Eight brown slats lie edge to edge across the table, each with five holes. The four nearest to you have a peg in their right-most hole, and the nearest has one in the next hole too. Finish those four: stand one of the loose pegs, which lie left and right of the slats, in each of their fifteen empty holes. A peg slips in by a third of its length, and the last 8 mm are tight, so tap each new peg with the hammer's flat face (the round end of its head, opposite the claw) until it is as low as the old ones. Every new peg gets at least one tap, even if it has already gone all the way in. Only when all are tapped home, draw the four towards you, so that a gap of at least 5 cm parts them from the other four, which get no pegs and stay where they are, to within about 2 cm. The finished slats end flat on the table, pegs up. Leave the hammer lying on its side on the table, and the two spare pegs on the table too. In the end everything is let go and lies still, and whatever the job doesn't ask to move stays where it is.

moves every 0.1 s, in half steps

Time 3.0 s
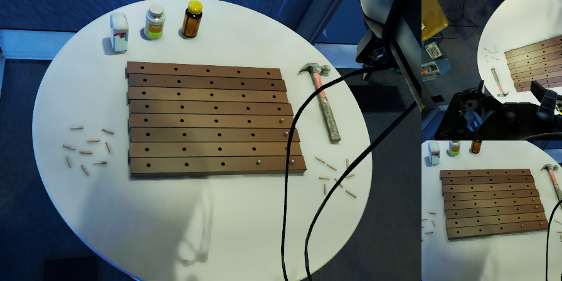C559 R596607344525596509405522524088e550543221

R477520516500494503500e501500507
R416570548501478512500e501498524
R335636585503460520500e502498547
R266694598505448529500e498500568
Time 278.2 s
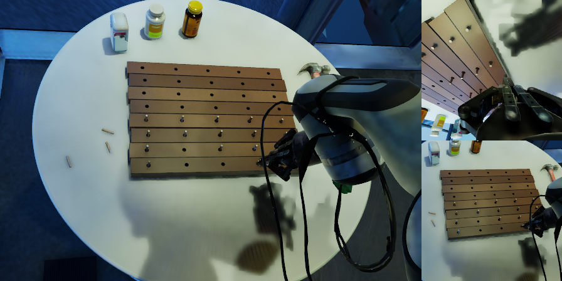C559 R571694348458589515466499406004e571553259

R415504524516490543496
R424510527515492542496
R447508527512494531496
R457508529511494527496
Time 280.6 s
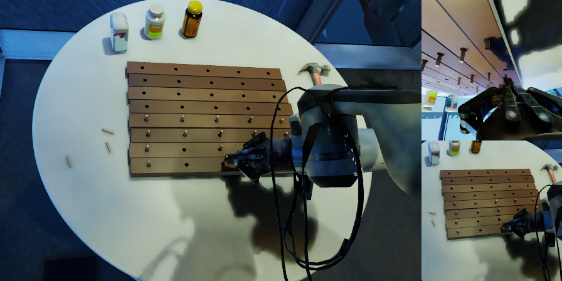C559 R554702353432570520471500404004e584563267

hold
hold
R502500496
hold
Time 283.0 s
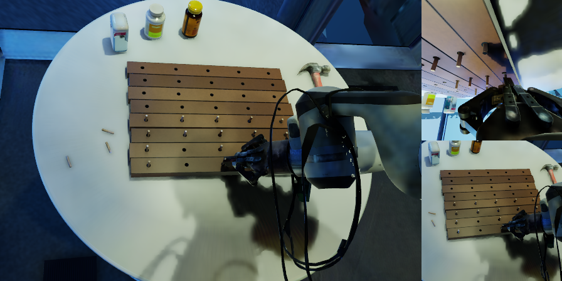C559 R553704352432570520472500404004e584564269

R502502503
hold
hold
hold
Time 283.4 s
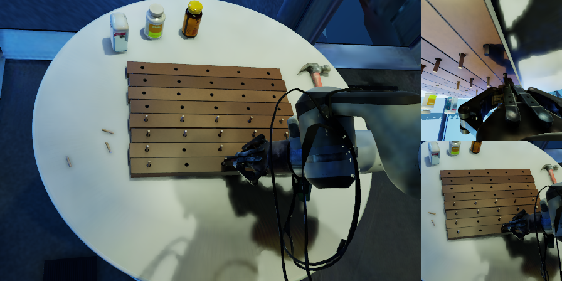C559 R554704353432571520471500404004e584564269

hold
R499502498
hold
R499504498
R499504498
R499504498
R499504498
R500504500
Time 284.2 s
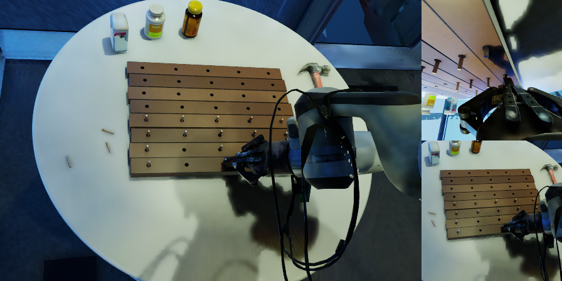C559 R554705352432571520472500404004e584565269

R500504500
R500506500
R500508500
R500506500
R498504501
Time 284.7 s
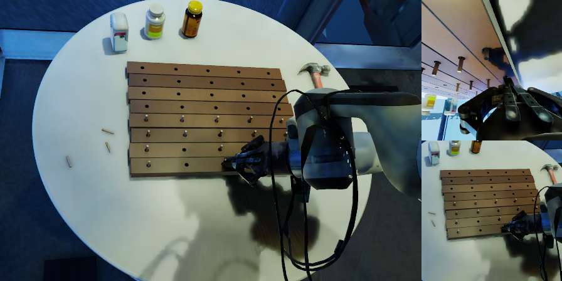C559 R554705352433571520471500404004e585565269

R498502501
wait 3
R500502500
R500504500
R500504500500500500514
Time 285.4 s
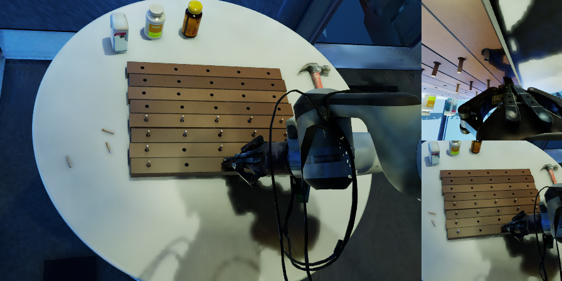C559 R554706353432571520471500404004e585566270

R499504498500500500514
R499502498500500500513
hold
R501480502
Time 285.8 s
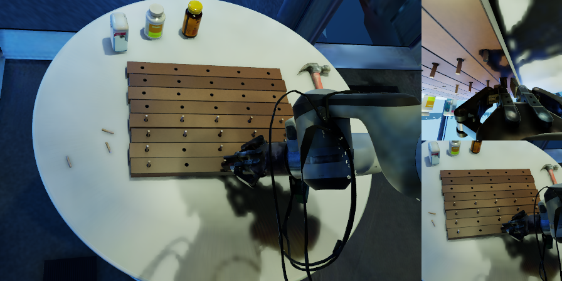C559 R554706352432571520472500404018e585566270

R503460500
R504438499498498494500
R506420495496498488500
R517420489490494477500
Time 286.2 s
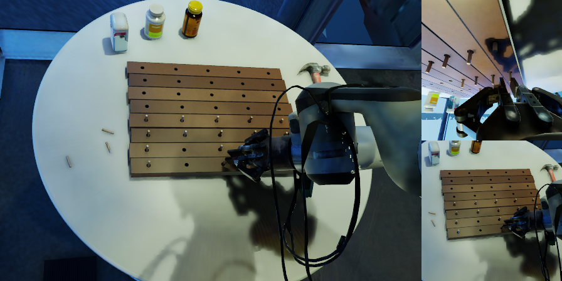C559 R555701355435573521472503404018e582563268

R528430481486490466500
R545450472482486458500
R559468469480488452500
R573482470483488450500
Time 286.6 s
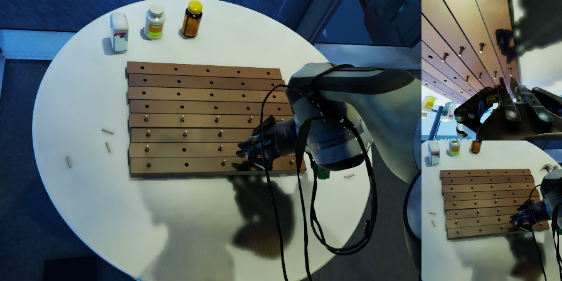C559 R561695356449585513480502402018e574557265

R581488474485490448500
R585492479486490447500
R586492480488492449500
R586490486489492447500
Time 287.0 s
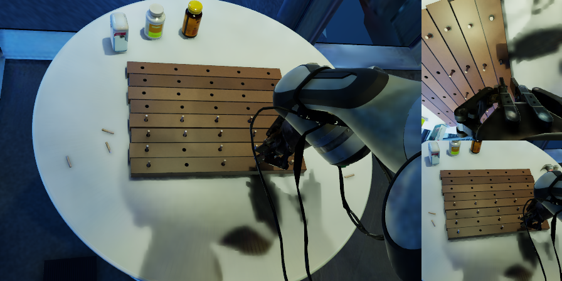C559 R573695354472596504488501401018e569556265

R585488489492492448500
R585488489493492447500
R585488489495492448500
R585488489495492448500
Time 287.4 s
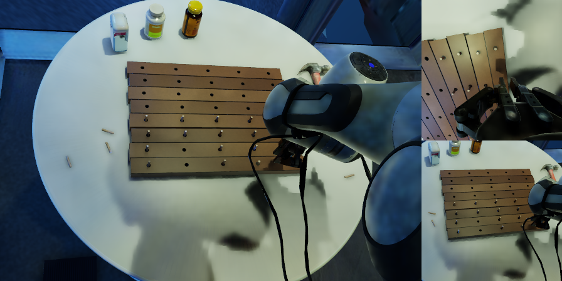C559 R584695354497600500495500400018e566555265

R585486489498490448500
R585486491500490449500
R585486491500490449500
R585488491503492449500
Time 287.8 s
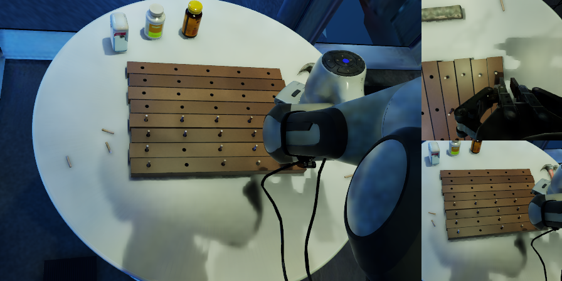C559 R597694354523597500504499400018e563555267

R584492490503492449500
R582496491506490449500
R582500491507490451500
R581504492508488453500
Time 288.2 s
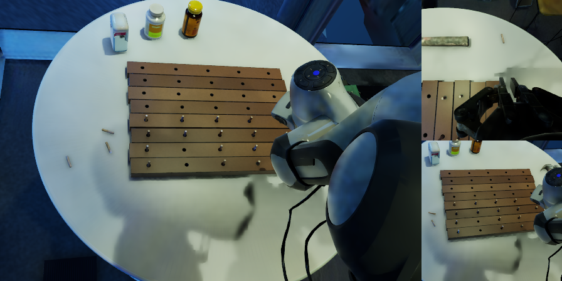C559 R609693354548588504511499401018e560556269

R581506492510488454500
R582512494511488456500
R582518497512488457500
R577526501510486464500
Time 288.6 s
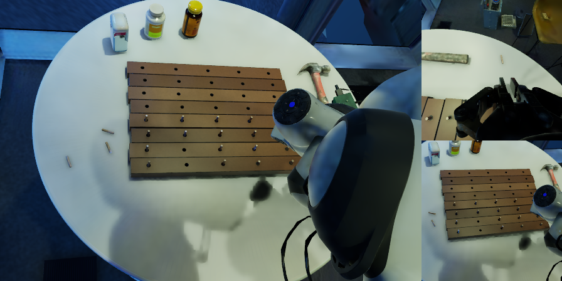C559 R619695352565575512520499402018e558559273

R574532503509482470500
R568536505508480481500
R558534505508482491500
R545528505508486497500
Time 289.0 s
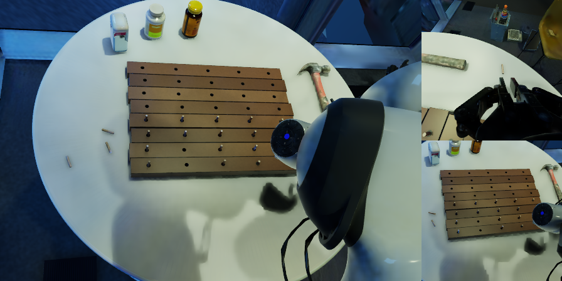C559 R627701352570568521531497405018e559563279

R538524506506490501500
R532520505505494503500
R529518505504496505500
R528516503504498505500
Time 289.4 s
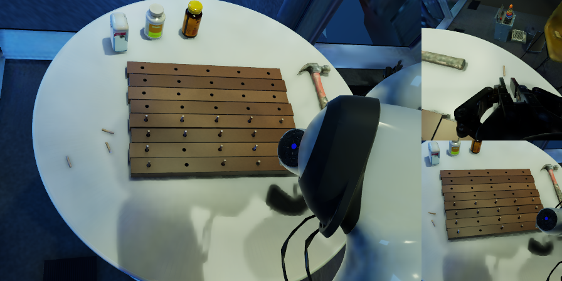C559 R630704353569569524535497406018e561566281

R527516502505500506500
R524516501505500506500
R523516500505502506500
R519512498
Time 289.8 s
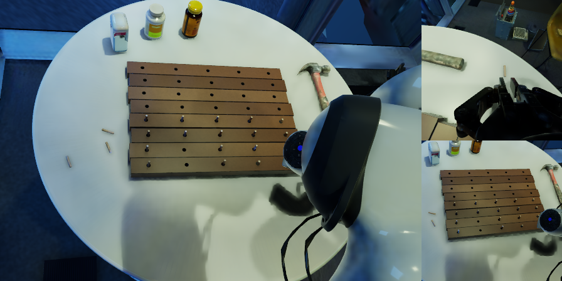C559 R632707353567570524536498407018e562567283

R516510498
R514506499
R513504500
R513500500
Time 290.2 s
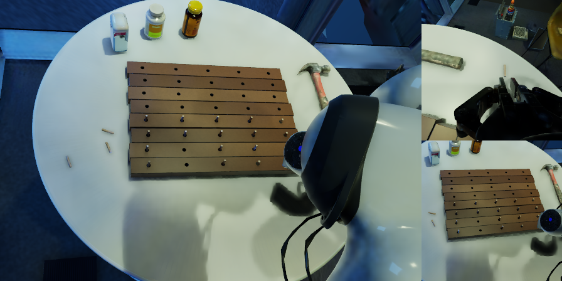C559 R632708353567571524536498407018e562568283

R512500499
R513500497
R513500497
R512500499
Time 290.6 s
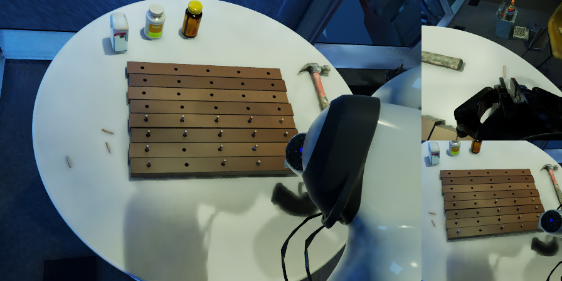C559 R633708353567570525535499406018e563568283

R509500498
hold
hold
R497500502
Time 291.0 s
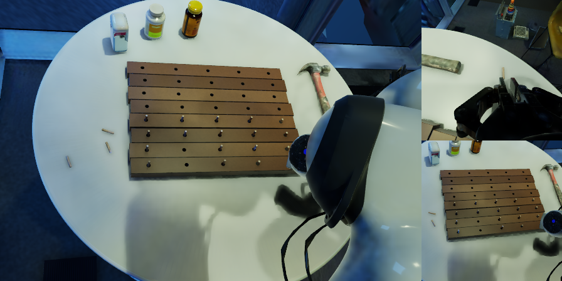C559 R634708353566571525535501406018e564568283

R497500502
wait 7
R514502504
R526504507499502498500
R527504509
R531508506
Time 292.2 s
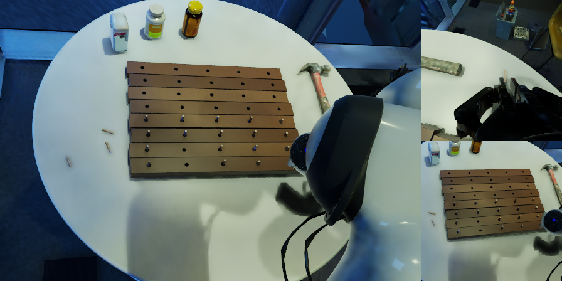C559 R636708354567570525534501406018e564569284

R529512505497504500500
R527512505
R521516504
R517516502
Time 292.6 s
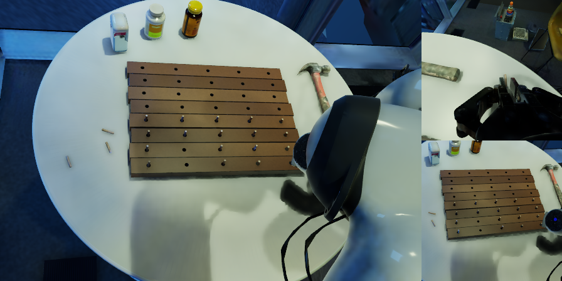C559 R639709355568569524533501406018e565571286

R510516500
R507514499
R504512499
R504510499
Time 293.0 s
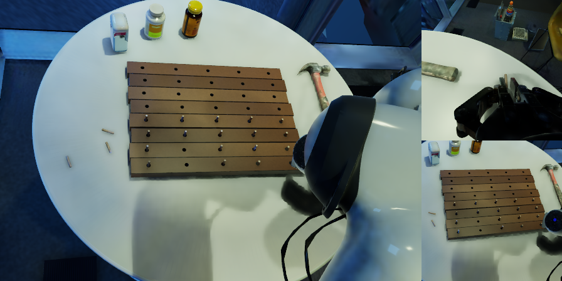C559 R640711355568570524534500406018e566573287

R503508498
R503506498
R503506498
R503504498
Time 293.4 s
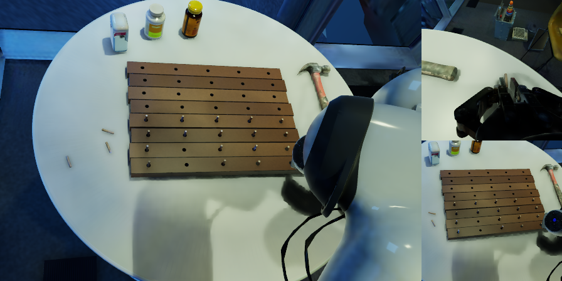C559 R640712355568570524534499406018e566574288

R502504499
R502504499
R502504499
R502504499
R502504499
hold
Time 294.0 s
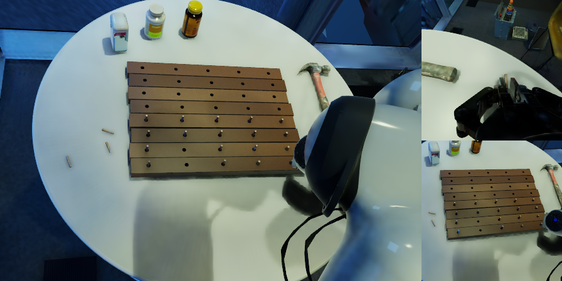C559 R640712355567570524533500406018e566574288

hold
hold
hold
hold
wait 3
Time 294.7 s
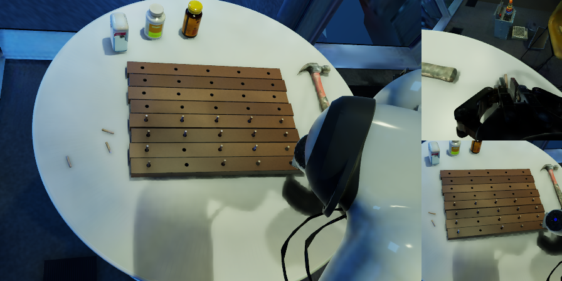C559 R640712355567570523533500406018e567574288

hold
hold
R499502498498500501482
R499502498498500501482
